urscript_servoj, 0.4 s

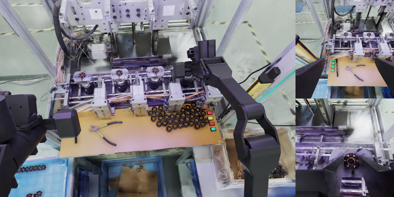R joints 3 139 113 -22 0 1, 622 -217 166, 66 3 -75, 4 -100 0, 22. L joints 0 71 73 -44 0 0, 355 251 388, 75 0 -66, 1 -100 1, 86. Camera 149 22 832, 45 -5 -89, -9 -100 1
servoj([0.0572, 2.4199, 1.9645, -0.3917, 0.0053, 0.0092]) # right
rq_move(189) # right
servoj([0.0045, 1.2305, 1.2740, -0.7604, -0.0010, -0.0063]) # left
rq_move(0) # left

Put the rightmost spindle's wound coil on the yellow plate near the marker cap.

servoj([0.0553, 2.3931, 1.9824, -0.4374, -0.0009, 0.0075]) # right
rq_move(216) # right
